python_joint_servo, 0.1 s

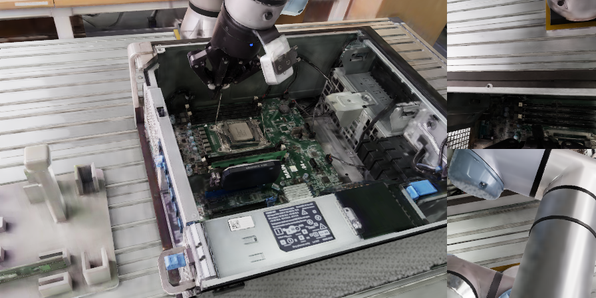R joints 60 -102 138 -117 -104 -29, 290 -86 106, -21 -14 -97, -2 99 -14, 0. Camera 764 -267 510, -62 28 -73, 30 95 11
arm.servo_j([1.047, -1.779, 2.401, -2.051, -1.822, -0.506])
arm.gripper.move(0.000)

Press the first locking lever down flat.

arm.servo_j([1.065, -1.790, 2.403, -2.027, -1.786, -0.485])
